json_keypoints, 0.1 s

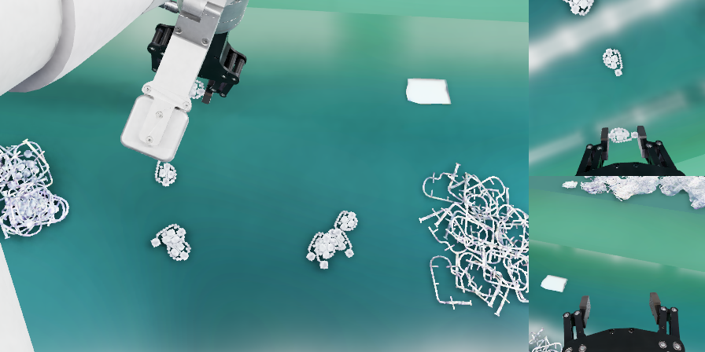R 461 -326 145, 79 19 -58, 25 -97 3, 71. L 490 115 48, 0 0 -100, 36 93 0, 34. Camera 144 209 703, 34 -23 -91, -8 -97 21
{"right": {"points": [366.4, -348.8, 214.1, 449.9, -282.0, 143.3, 472.9, -369.6, 145.8]}, "left": {"points": [490.8, 114.6, 168.5, 500.2, 140.0, 48.5, 480.7, 89.6, 48.5]}}

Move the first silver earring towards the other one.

{"left": {"points": [490.1, 116.3, 169.0, 499.7, 136.0, 49.1, 480.3, 97.0, 49.0]}}
